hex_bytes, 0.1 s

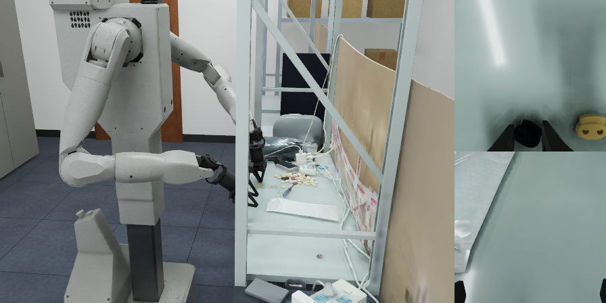R 101 688 1383, 82 56 -8, -10 -1 -100, 89. L 149 767 1739, 17 98 -5, -30 0 -96, 19. Base. Camera 782, 0 34 94, 100 0 0

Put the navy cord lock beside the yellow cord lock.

8008008008008008000208058047F07FC7FF814A73800800800
